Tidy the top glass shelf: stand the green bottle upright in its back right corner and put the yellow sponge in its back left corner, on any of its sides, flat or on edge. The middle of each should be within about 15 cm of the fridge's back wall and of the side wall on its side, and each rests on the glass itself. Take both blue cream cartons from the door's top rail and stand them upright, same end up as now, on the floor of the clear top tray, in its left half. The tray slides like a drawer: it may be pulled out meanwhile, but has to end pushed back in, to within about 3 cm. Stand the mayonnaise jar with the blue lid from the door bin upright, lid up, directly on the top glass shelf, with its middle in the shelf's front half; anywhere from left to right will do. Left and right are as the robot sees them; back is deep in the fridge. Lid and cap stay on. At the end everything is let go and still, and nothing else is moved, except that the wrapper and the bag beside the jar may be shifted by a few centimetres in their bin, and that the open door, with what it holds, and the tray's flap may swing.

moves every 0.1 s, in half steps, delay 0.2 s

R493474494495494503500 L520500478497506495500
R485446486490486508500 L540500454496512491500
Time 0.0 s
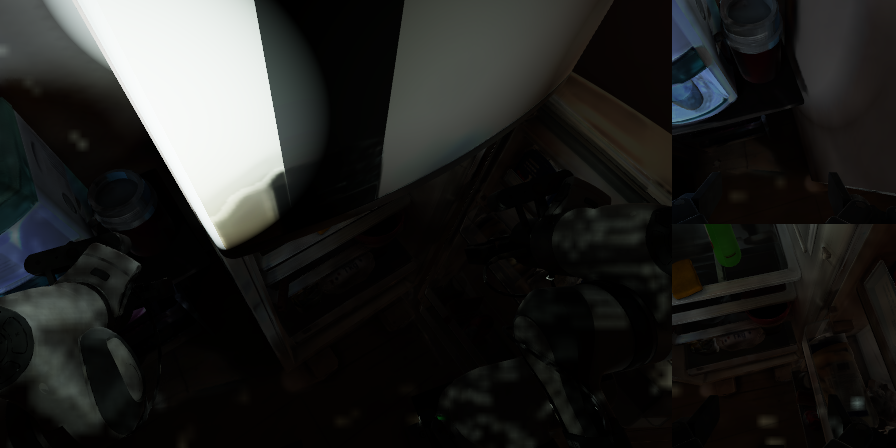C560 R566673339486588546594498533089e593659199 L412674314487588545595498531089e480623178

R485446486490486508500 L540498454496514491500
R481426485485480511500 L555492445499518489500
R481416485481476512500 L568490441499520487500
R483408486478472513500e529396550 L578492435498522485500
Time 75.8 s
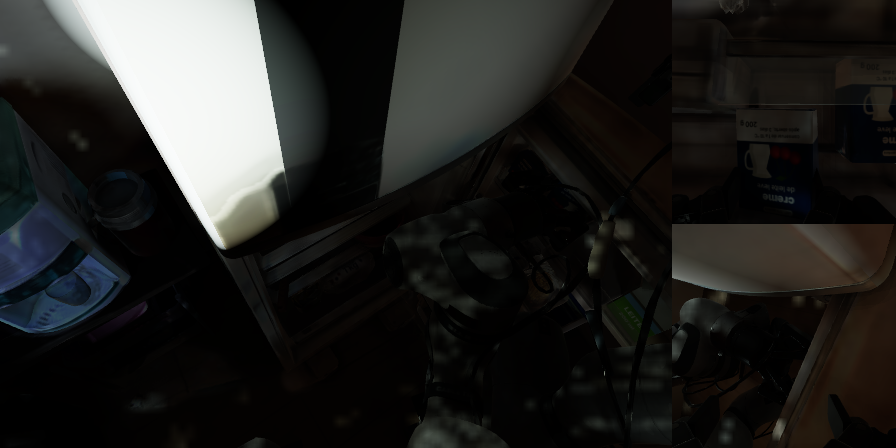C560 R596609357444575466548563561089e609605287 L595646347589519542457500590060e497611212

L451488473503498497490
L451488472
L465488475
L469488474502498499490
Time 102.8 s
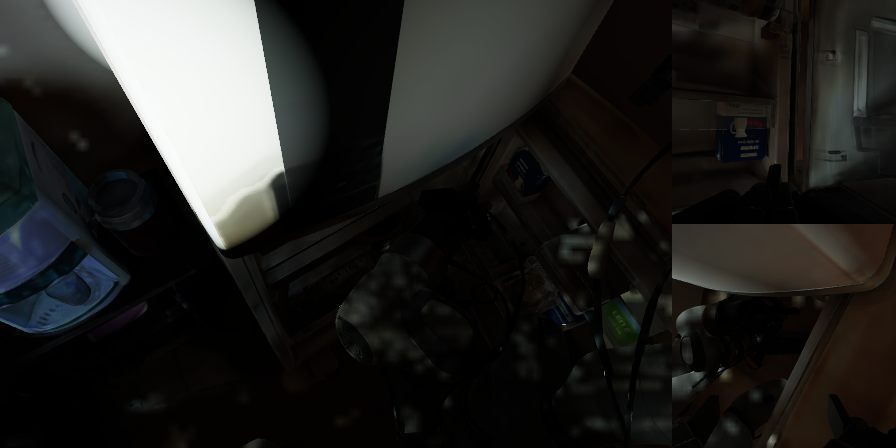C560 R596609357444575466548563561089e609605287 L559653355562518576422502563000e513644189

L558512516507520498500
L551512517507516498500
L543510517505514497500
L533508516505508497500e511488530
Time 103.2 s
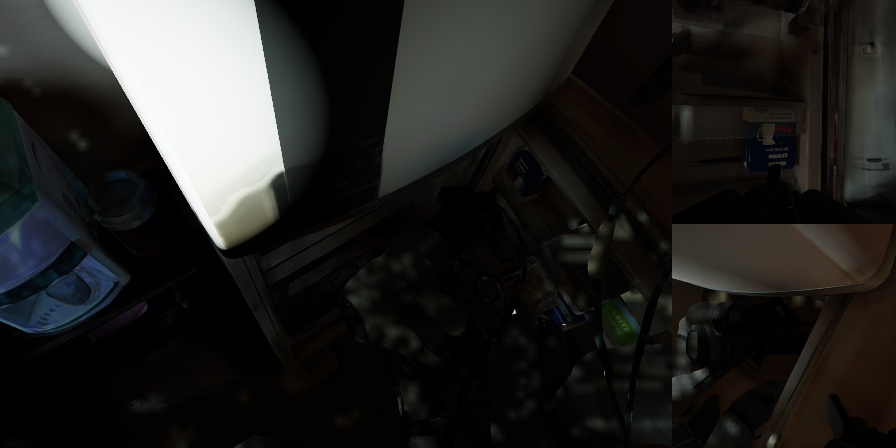C560 R596609357444575466548563561089e609605287 L567655355572516568431501573000e516643193

L529506517503508497500e508484527
L529506515503506497500
L529508515503508497500
L529508517503508497500
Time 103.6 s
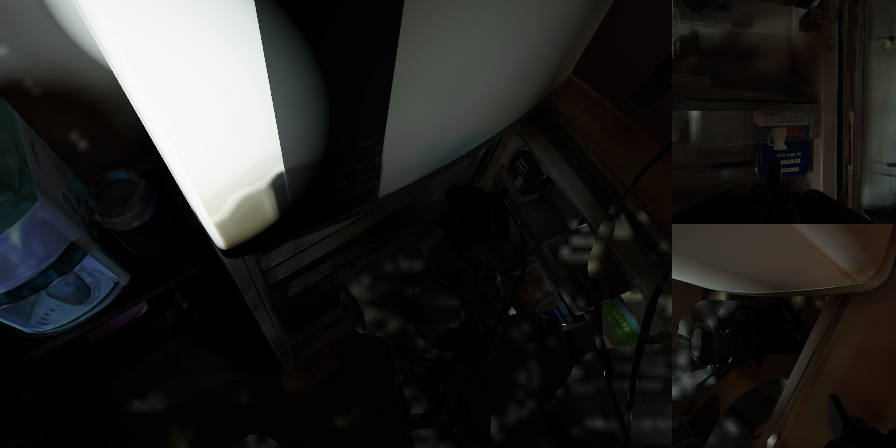C560 R596609357444575466548563561089e609605287 L571656355576515563436500577000e517643195

L529510517503508497500
L522508520e508486527
L516506518e505488522
L514502518
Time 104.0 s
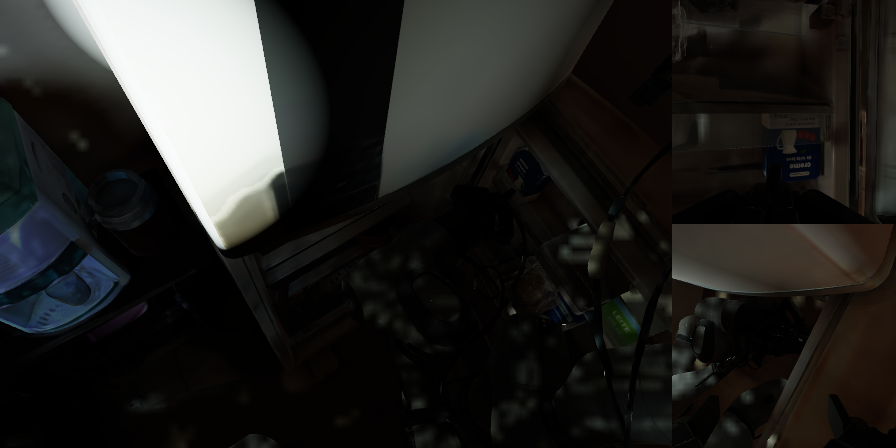C560 R596609357444575466548563561089e609605287 L574656355579514560439500580000e517641197

L513502515
L513502515
L511504515
L509504515
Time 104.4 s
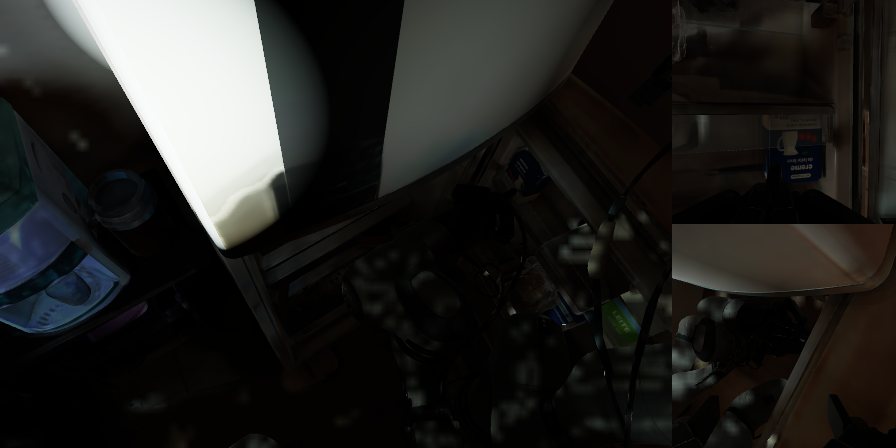C560 R596609357444575466548563561089e609605287 L575656355580513559440500580000e517640198

L505502512
L502500509
hold
hold
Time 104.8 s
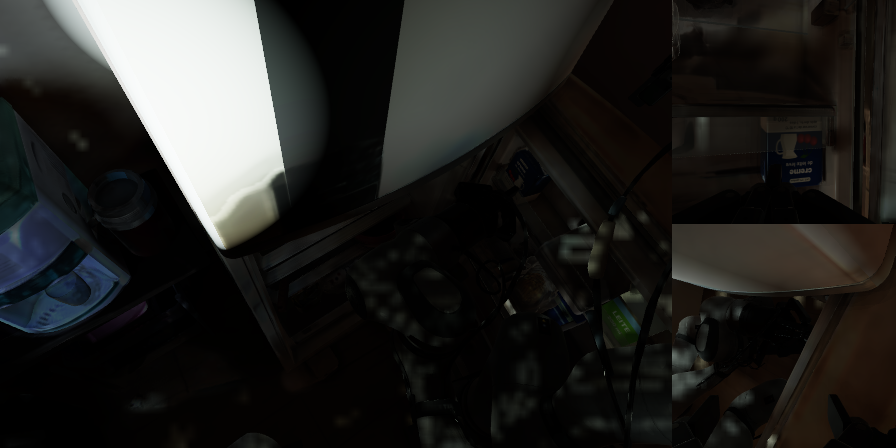C560 R596609357444575466548563561089e609605287 L576657357580512559441500580000e518640200

hold
hold
hold
hold
hold
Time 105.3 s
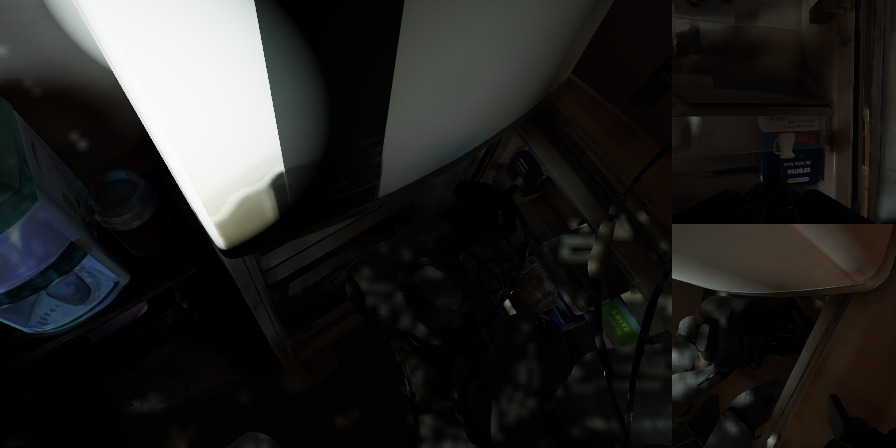C560 R596609357444575466548563561089e609605287 L576657357580512559440500580000e518640200

hold
L501500496
L501500496
L507502498
L515502499
L520504503
L523504506
L523502508e501490513
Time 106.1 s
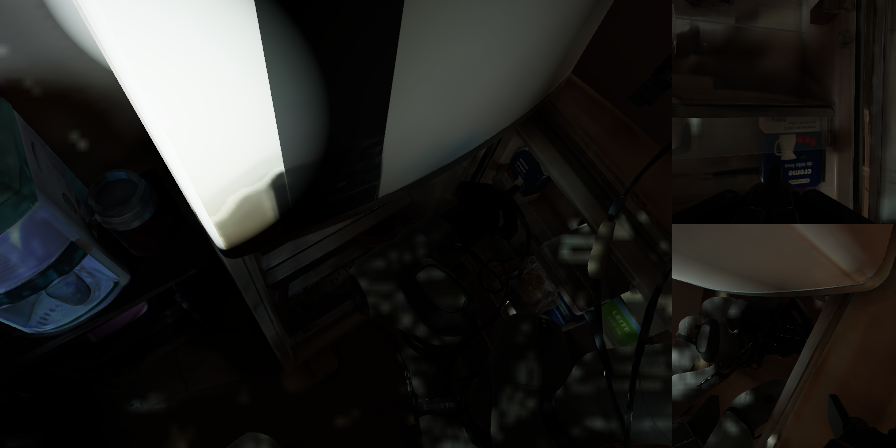C560 R596609357444575466548563561089e609605287 L577657357579512560440500580000e518640200

L522502512e501488515
L522500512
L521498514
L521498514
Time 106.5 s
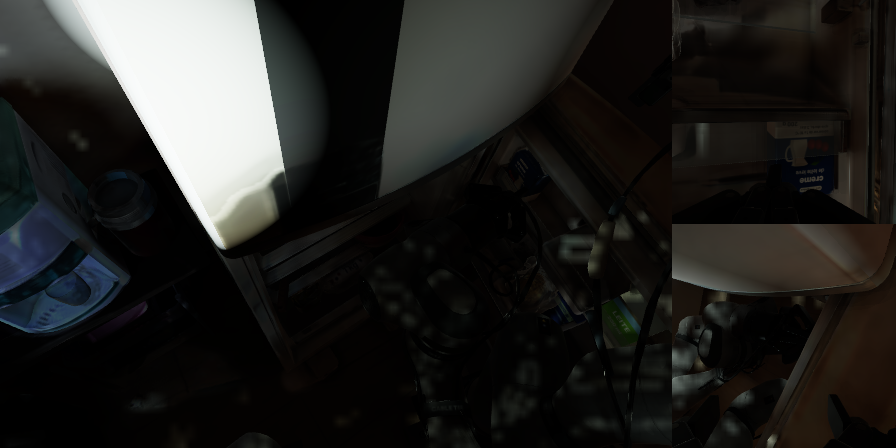C560 R596609357444575466548563561089e609605287 L581658356579512560440500580000e518640200

L519498513
L520500511e500488516
L520500511e501486515
L520498509
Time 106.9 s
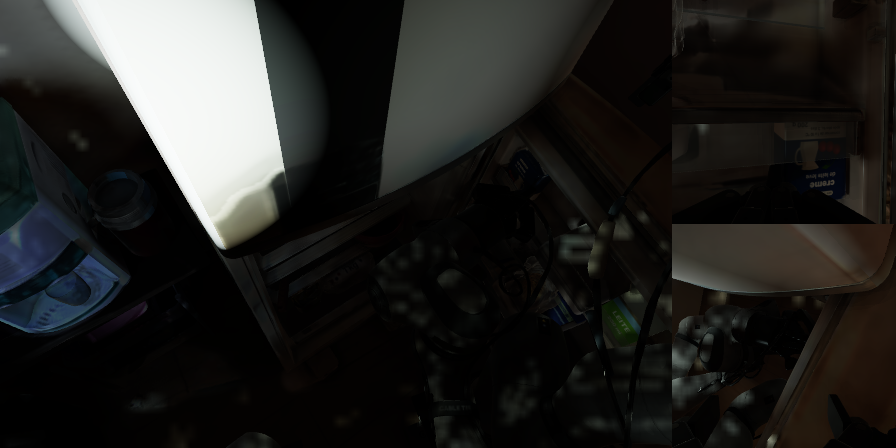C560 R596609357444575466548563561089e609605287 L584658356579512559440500580000e518639201

L520498509
L521498507
L519498507
L519500505
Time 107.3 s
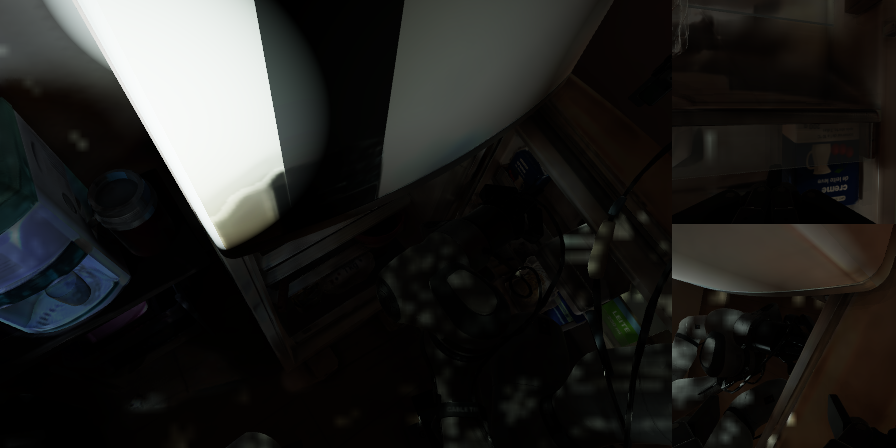C560 R596609357444575466548563561089e609605287 L587658356579512559440500580000e518639201

L517500504
L513500505e500490510
L506500508e500490510
L502500509
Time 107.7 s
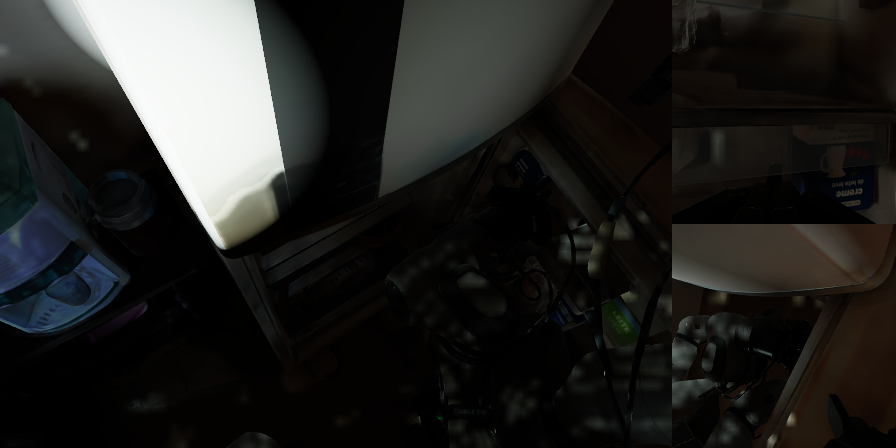C560 R596609357444575466548563561089e609605287 L591658355580512559440500580000e518639201

L498498510
L491498504
L484500500
L477500494
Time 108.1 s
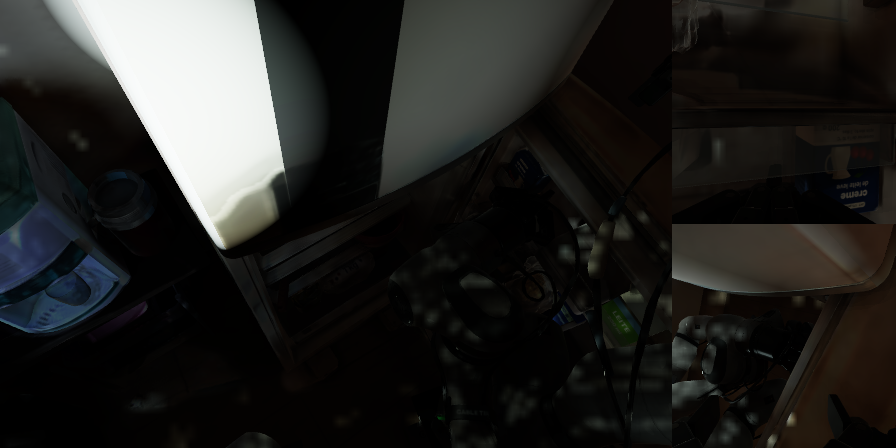C560 R596609357444575466548563561089e609605287 L591658355579512560440500580000e518638202

L470500488
L457498489500500500540
L451496488500500500540
L457494489500500500540
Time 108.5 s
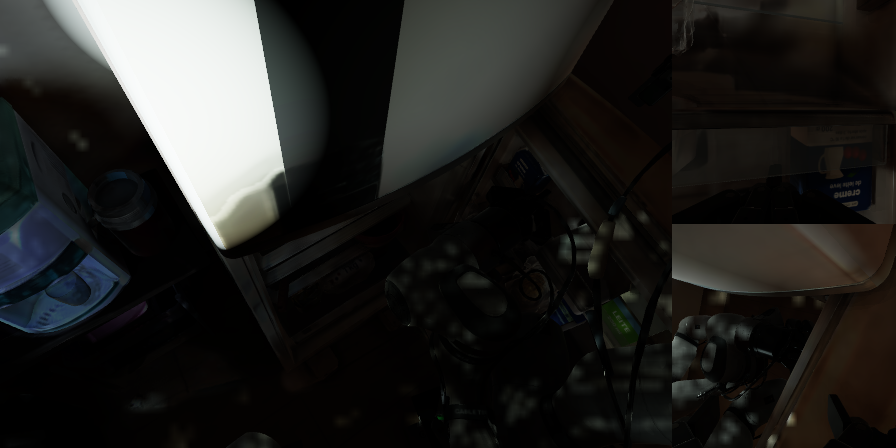C560 R596609357444575466548563561089e609605287 L590658355579512560440500580000e517637202

L464496495500502500540e483478494
L470498503500502500540e485478502
L471498509500500500540
L467496517500500500533
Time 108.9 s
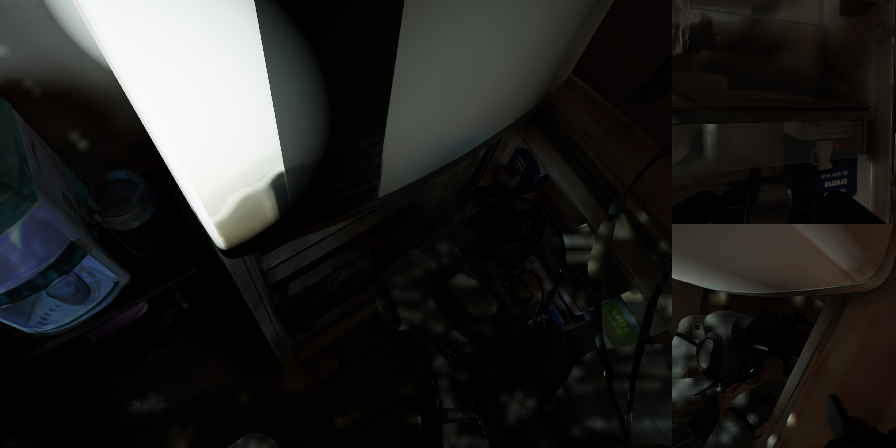C560 R596609357444575466548563561089e609605287 L585657355578512561438499579034e516636200

L473496518500500500524
L481496520500500502515
L485496519500500502506
L490496516
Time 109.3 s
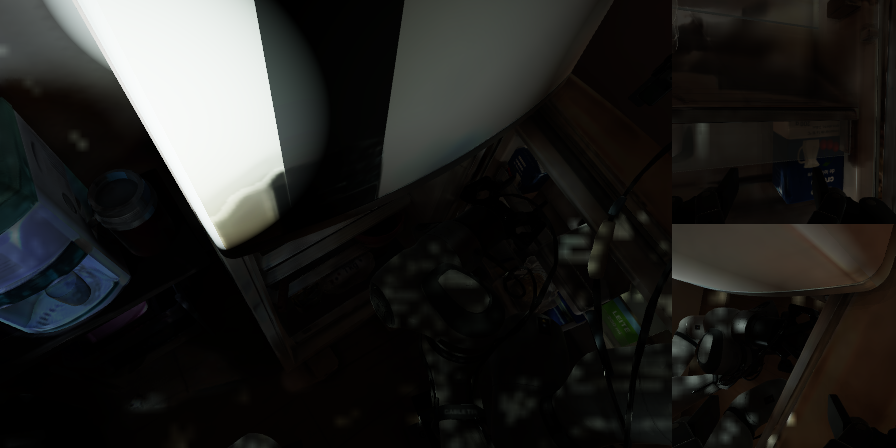C560 R596609357444575466548563561089e609605287 L582657357577512563437500578069e515634202

L495496511
L498498508
L501498506
L501498504
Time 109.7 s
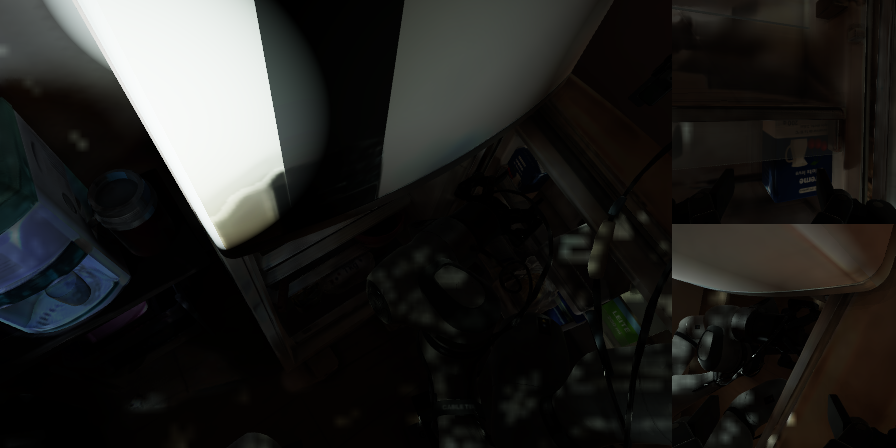C560 R596609357444575466548563561089e609605287 L581657359576511563436500577072e515634203

L501498504
L499500504
L499500504
hold
hold
